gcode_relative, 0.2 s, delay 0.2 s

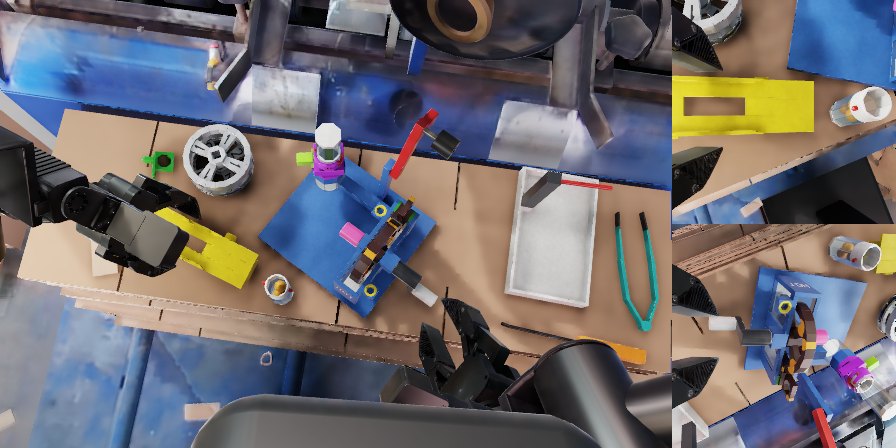R 231 -96 47, 63 22 -74, 75 -41 52, 37. L 293 267 -15, 5 -29 -96, -94 32 -14, 69. Camera 148 24 773, 25 4 -97, 16 -99 0

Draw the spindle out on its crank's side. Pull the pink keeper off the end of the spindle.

T1 G91 G1 X0.0 Y0.0 Z0.0 A0.0 B0.0 C0.0 S38.2
T2 G91 G1 X8.2 Y-44.6 Z9.0 A-3.4 B-2.5 C-2.7 S69.4
